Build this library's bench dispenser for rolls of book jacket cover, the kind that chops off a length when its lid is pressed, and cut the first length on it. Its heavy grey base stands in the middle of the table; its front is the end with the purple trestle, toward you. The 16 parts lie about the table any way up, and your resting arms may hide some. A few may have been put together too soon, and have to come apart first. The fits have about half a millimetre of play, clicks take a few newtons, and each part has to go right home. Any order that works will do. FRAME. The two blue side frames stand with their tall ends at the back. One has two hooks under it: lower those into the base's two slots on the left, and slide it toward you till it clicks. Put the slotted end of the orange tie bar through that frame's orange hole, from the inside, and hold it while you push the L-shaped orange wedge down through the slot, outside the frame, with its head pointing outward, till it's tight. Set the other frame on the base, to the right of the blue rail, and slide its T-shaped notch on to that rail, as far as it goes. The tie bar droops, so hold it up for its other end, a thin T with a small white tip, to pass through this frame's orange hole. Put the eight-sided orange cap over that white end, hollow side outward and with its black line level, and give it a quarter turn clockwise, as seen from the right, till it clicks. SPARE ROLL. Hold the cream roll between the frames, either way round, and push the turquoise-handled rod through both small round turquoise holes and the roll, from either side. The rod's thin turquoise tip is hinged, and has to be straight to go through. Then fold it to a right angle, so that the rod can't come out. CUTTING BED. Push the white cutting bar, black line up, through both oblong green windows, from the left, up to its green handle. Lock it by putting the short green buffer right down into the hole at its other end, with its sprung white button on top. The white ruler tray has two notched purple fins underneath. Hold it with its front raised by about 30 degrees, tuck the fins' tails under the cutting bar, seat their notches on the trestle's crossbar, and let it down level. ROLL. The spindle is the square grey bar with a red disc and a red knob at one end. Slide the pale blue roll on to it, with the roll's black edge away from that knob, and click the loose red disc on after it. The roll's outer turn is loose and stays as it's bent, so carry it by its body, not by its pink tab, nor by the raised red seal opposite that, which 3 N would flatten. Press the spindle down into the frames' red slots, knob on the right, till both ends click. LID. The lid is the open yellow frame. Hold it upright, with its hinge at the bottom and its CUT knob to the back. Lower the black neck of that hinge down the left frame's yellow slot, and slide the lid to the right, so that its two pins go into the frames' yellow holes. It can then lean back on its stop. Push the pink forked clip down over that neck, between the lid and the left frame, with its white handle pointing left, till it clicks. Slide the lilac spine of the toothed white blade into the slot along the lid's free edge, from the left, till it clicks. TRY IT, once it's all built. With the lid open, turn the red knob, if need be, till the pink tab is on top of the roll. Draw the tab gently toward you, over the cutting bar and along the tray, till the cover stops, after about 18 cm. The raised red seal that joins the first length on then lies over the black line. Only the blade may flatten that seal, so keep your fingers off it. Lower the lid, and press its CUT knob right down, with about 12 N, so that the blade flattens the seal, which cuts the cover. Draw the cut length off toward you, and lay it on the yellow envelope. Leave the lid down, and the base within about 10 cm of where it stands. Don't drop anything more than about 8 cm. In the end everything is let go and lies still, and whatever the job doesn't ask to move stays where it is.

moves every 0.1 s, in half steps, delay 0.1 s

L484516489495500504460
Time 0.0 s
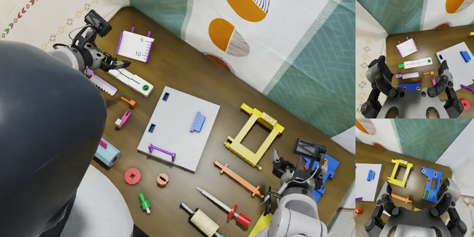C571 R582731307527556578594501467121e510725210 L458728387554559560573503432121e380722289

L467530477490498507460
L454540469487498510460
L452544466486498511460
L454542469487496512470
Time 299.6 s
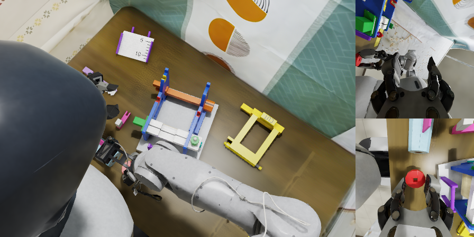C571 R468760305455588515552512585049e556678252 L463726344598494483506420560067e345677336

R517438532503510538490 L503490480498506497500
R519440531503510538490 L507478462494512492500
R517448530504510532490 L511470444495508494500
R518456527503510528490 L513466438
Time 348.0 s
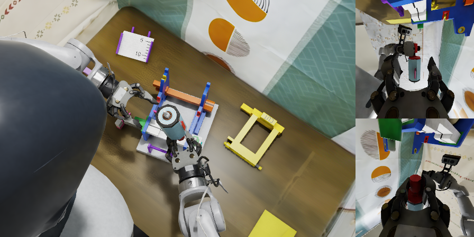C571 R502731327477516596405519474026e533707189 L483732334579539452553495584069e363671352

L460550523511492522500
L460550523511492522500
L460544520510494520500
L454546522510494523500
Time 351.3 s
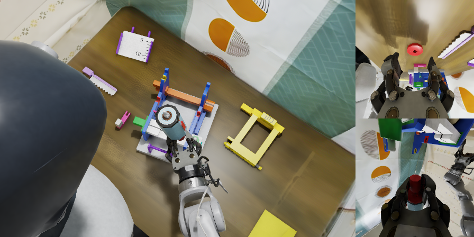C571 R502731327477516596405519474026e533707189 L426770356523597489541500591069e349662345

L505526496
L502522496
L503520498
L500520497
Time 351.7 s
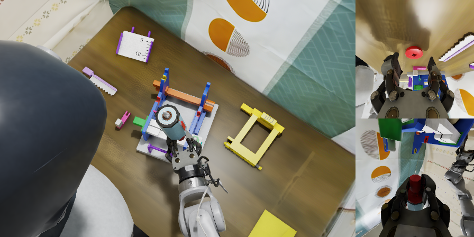C571 R502731327477516596405519474026e533707189 L427774355524597490540500591069e351664346

L500518497
L502516499
L503516498
L502516499
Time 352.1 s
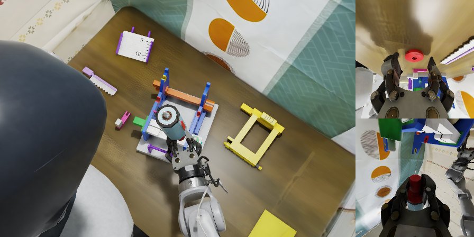C571 R502731327477516596405519474026e533707189 L428777355524597490540500591069e353666347

L500512497
L500506500501498502460
L498502501501498502460
L499500498500500500460
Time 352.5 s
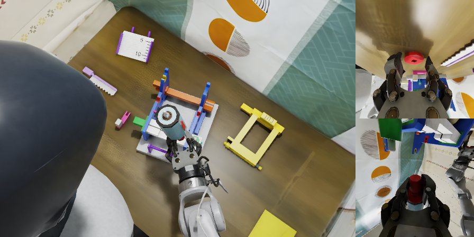C571 R502731327477516596405519474026e533707189 L428779355523597490540499592047e353667347

L500500497500500500460
L499500498498500501460
L499500498498500501460
hold
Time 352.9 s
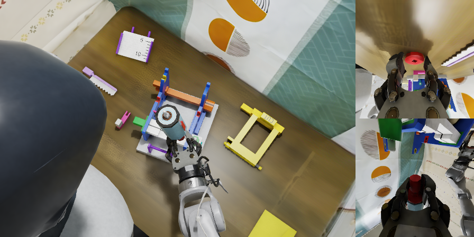C571 R502731327477516596405519474026e533706189 L428779354523597490540500592047e353667347

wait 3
R514498489500506493490 L500486500
R530496480501512484490 L501470502
R538494471503514480490 L512446503502500496490
R543496467502516479490 L522432503504500495490
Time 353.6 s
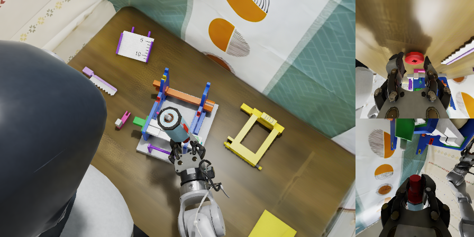C571 R508730324486517598406528482026e534704186 L428774354523597490540500592047e352665347

R533498475500514483490 L521442502
R527498477501512484490 L530446503502500493490
R532494476502512483490 L538442501502500493490
R535496473501512482490 L547436502504500492490
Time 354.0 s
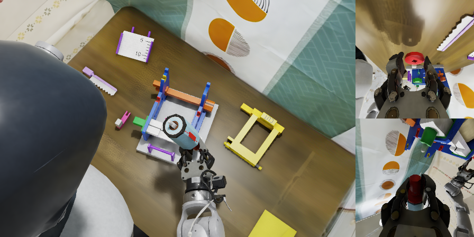C571 R515729319499516599409540492026e535699182 L433762354526596491540498592047e350662346

R522498483500508490490 L532456503504500495490
R515500486500506493490 L531458501504500495490
R519496486502508489490 L540448500504500492490
R521496484502508489490 L550438500506500491490
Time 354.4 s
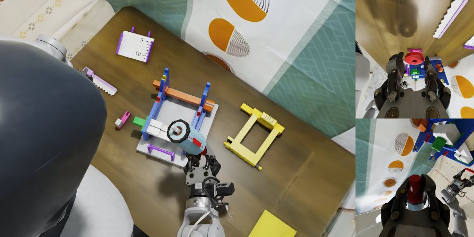C571 R520729315507515599412548499026e536696180 L440752354530595493539494592047e351660347

R513498490501504494490 L533458500504500495490
R504500495 L536458498502500493490
L543448497502500493490
L552438496504500492490
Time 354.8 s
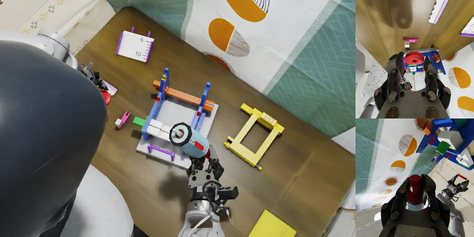C571 R521729314509515598413550500026e537695179 L448743354533594495538492592047e352659348

L534458499502500493490
L535458496502502493490
L542450493502500493490
L554438492503500490490
